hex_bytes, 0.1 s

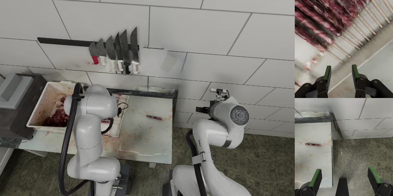R 353 799 413, 5 86 51, 100 0 -9, 91. L -253 1258 571, 2 100 -4, 82 1 58, 47. Camera 1356, 1 85 52, 100 -2 0

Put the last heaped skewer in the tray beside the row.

8008008008008008000027D78798027FC7FE8EC7DA
